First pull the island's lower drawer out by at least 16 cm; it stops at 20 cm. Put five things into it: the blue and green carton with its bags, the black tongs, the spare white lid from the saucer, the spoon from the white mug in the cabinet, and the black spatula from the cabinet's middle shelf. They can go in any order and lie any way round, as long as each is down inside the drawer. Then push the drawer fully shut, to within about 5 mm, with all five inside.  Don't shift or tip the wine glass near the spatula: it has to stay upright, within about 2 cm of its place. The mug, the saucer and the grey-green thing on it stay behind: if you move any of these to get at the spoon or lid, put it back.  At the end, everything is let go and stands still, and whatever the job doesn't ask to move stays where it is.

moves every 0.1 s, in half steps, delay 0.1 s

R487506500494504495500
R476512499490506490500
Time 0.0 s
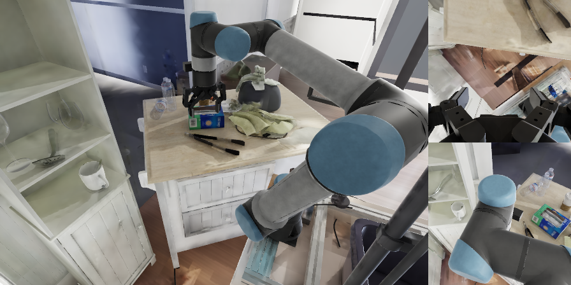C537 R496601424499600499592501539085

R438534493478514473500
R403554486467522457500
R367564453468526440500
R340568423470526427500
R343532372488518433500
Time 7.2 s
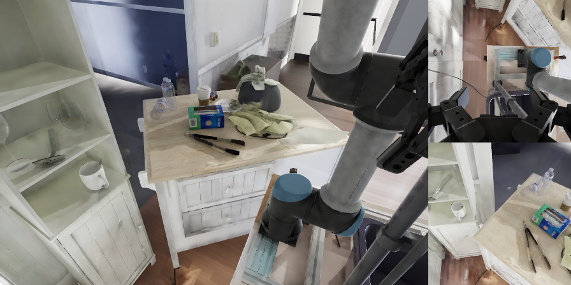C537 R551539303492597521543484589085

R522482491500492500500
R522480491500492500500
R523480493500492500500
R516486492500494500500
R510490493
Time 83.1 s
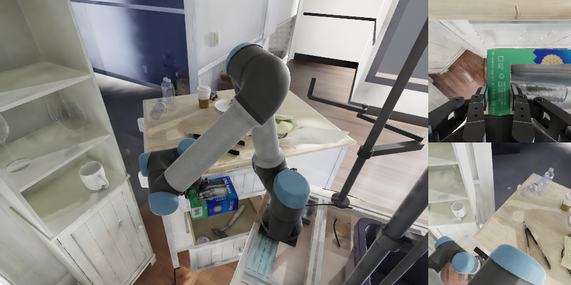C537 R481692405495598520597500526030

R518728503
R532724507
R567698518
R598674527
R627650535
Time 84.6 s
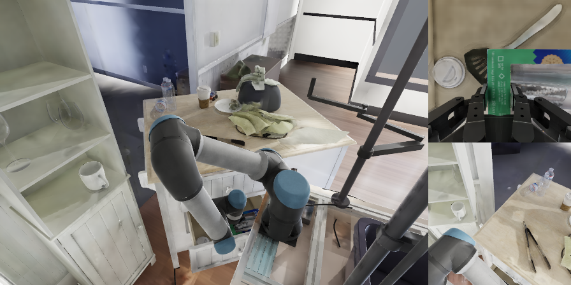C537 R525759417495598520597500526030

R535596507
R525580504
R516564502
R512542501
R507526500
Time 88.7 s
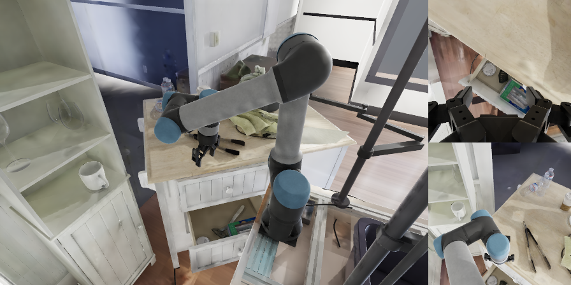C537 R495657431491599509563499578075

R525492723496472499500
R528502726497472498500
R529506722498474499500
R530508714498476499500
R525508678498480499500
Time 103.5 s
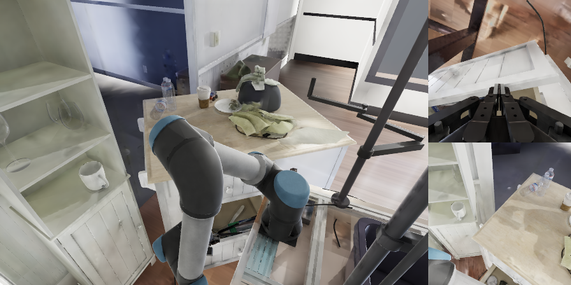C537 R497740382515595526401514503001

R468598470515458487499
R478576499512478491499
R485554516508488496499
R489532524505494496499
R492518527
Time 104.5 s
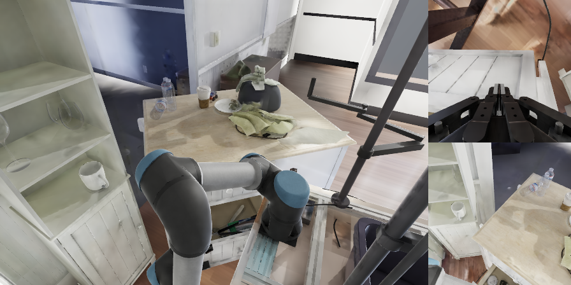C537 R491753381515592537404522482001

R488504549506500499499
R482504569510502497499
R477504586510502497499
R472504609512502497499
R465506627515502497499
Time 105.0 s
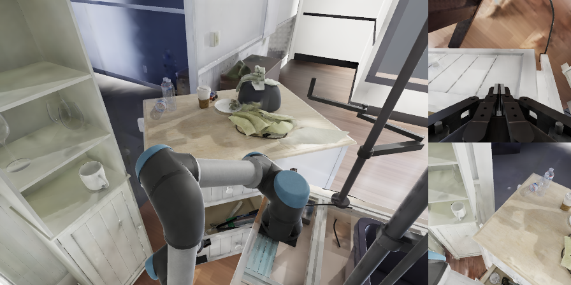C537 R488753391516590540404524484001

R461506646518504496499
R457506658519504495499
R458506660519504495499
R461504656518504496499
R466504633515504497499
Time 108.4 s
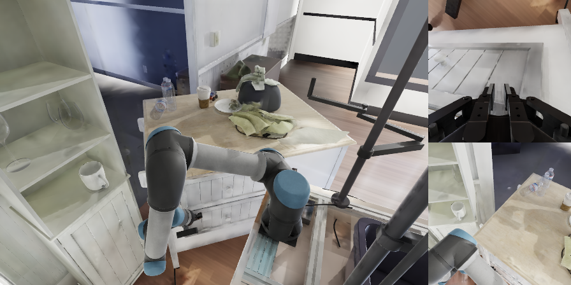C537 R479754425521582553405530491022

R525410395499500502540
R523408407499500502540
R520414422499500502540
R513438447499500502532
R508460466500500500518
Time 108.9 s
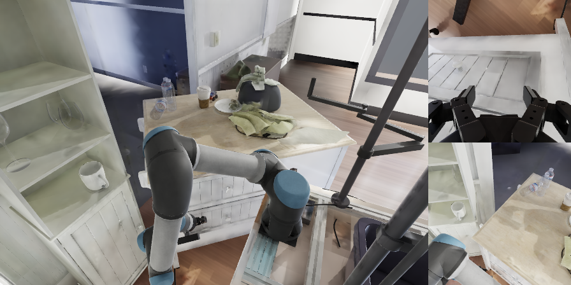C537 R483743412521582553405530491073

R503476480500500500505
R501486488
R499492492
R499494494
R499496494
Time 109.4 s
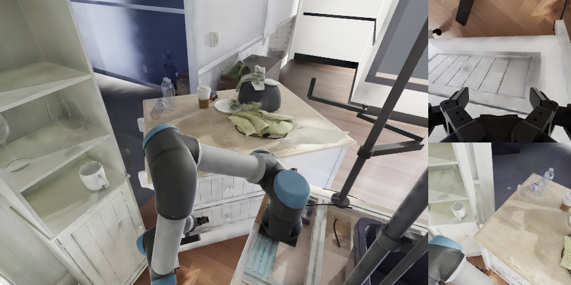C537 R483739409521582553405530492085

R500498497
hold
hold
hold
hold
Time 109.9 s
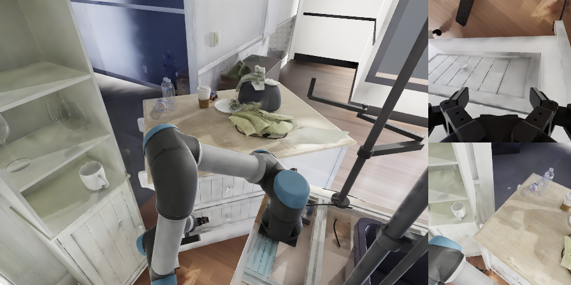C537 R483739409521582553405530491085

hold
hold
hold
hold
hold
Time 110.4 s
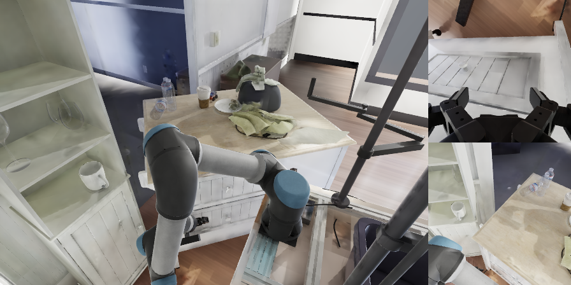C537 R483739409521582553405530491085

hold
hold
hold
hold
hold
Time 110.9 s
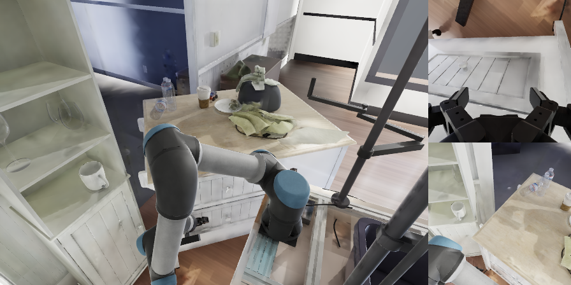C537 R483739409521582553405530491085

done
